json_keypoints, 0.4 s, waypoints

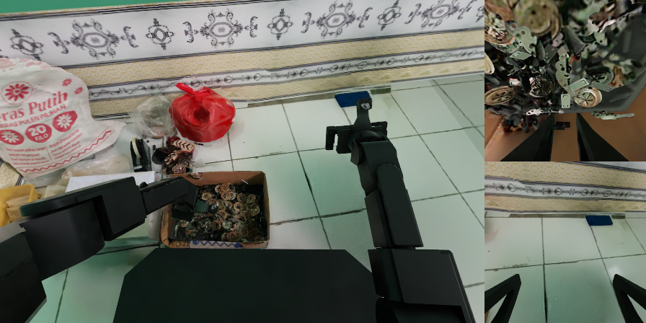R 611 -277 352, 85 -10 -52, -1 -99 17, 99. L 453 227 74, 3 24 -97, -99 11 0, 24. Base. Camera 218 25 835, 50 0 -86, 1 -100 1
{"right": {"points": [509.9, -266.0, 414.5, 611.8, -218.7, 341.5, 611.1, -336.2, 361.7]}, "left": {"points": [449.9, 198.9, 190.0, 431.3, 229.9, 73.5, 474.7, 225.1, 73.5]}, "base": [0.0, 0.0, 0.000]}

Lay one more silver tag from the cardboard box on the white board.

{"right": {"points": [509.8, -265.9, 414.3, 611.7, -218.7, 341.3, 610.9, -336.1, 361.5]}, "left": {"points": [448.0, 207.6, 166.5, 427.6, 239.2, 50.4, 472.2, 234.5, 49.9]}}
